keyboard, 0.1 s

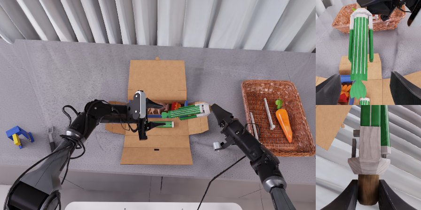R 193 651 353, -55 1 83, -35 -91 -22, 22. L 11 655 328, 88 43 18, 10 20 -97, 54. Camera 854, 0 87 49, 100 0 0

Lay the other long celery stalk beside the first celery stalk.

R> d1 r1 w2 e1 x22 L> f1 s1
